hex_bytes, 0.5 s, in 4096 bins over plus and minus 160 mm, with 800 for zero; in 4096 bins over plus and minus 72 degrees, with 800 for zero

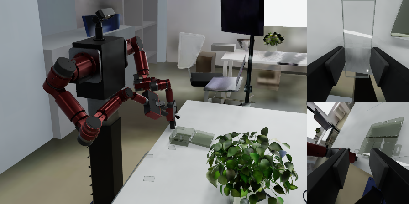R 64 674 1700, 70 54 46, 11 56 -82, 32. L 124 841 1868, 13 99 -2, -18 0 -98, 39. Camera 866, 0 34 94, 100 0 0

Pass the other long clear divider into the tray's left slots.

80280A7F881680581297E8609235C26F87DBAD08E3
